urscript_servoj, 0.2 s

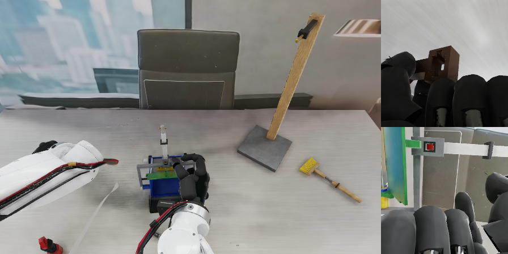R joints -106 -100 58 -95 -15 9 -45, 453 4 188, 79 54 29, -59 55 59, 24, tips -17 -131 192, -8 -161 191, -19 -117 104, -8 -115 99, 5 -116 88. L joints 37 -53 -1 -62 -69 56 67, 572 410 60, 61 -1 -80, 3 100 0, 13, tips -12 145 196, -9 161 189, -13 122 113, 1 121 103, 13 122 90. Camera 90 -16 695, 69 -1 -73, -2 -100 0
servoj([-1.8524, -1.7494, 1.0198, -1.6616, -0.2532, 0.1592, -0.7862]) # right
rq_move(192) # right
set_thumb([-0.017, -0.131, 0.192]) # right
set_index([-0.008, -0.161, 0.191]) # right
set_middle([-0.019, -0.117, 0.104]) # right
set_ring([-0.008, -0.115, 0.099]) # right
set_little([0.005, -0.116, 0.088]) # right
servoj([0.6517, -0.9184, -0.0157, -1.0745, -1.1963, 0.9817, 1.1638]) # left
rq_move(219) # left
set_thumb([-0.012, 0.145, 0.196]) # left
set_index([-0.009, 0.161, 0.189]) # left
set_middle([-0.013, 0.122, 0.113]) # left
set_ring([0.001, 0.121, 0.103]) # left
set_little([0.013, 0.122, 0.090]) # left

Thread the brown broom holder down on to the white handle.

rq_move(186) # right
set_thumb([-0.016, -0.132, 0.191]) # right
set_index([-0.008, -0.160, 0.191]) # right
set_ring([-0.009, -0.115, 0.098]) # right
servoj([0.6423, -0.8864, -0.0512, -1.1525, -1.2558, 1.0040, 1.1840]) # left
rq_move(255) # left
